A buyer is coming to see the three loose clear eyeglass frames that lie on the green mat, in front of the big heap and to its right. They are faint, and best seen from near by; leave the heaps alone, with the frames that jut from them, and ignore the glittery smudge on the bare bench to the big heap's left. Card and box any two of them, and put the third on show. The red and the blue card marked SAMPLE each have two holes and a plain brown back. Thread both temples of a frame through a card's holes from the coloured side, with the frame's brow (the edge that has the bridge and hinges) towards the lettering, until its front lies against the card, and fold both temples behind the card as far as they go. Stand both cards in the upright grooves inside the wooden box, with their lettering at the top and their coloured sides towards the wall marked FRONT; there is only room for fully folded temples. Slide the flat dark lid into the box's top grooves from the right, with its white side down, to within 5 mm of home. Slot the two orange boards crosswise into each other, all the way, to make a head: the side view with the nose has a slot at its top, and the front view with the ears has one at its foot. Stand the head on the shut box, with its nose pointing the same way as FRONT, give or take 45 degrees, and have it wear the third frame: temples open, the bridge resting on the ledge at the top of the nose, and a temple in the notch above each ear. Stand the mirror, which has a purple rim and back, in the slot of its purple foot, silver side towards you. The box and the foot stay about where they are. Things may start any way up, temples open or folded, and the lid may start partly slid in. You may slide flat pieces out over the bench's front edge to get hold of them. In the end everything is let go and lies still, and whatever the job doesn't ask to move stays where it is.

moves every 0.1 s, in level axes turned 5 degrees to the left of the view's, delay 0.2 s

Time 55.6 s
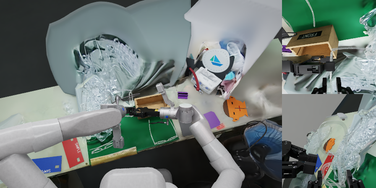C554 R506600329404518520527573563046e606592245 L505588327526587542404519521018e419505271

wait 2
L501498500500499499500e498501500
L505497498498497495500e494507501
L510495496496494489500e487515502
L513492495494491483500e480524502
L512488495492488479500e475531501
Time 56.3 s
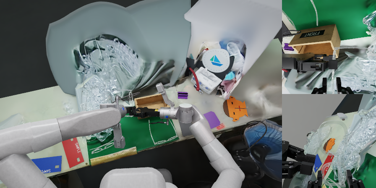C554 R506600329404518520527573563046e606592245 L508585326533585541405529514018e414510271

L507484498490484476500e471537497
L499480502488480475500e468542493
L487478507487476474500e466545486
L473479512486473473500e464546478
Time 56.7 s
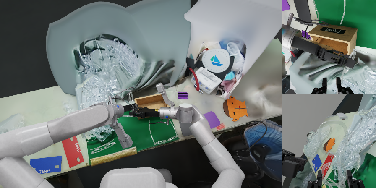C554 R506600329404518520527573563046e606592245 L510579326548578540418556490018e405521269

L457483515485470475500e464544469
L442488515484468477500e466540461
L430493512484466480500e469534454
L419499508484464483500e472526448
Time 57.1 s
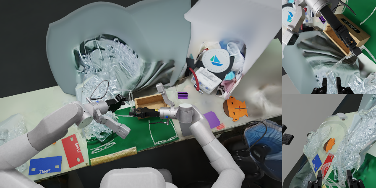C554 R506600329404518520527573563046e606592245 L495570332557567547456573448018e392537258

L414504500485465487500e477517443
L412507491486466491500e481506441
L415508483486467494500e487496442
L421507476487469497500e492488446
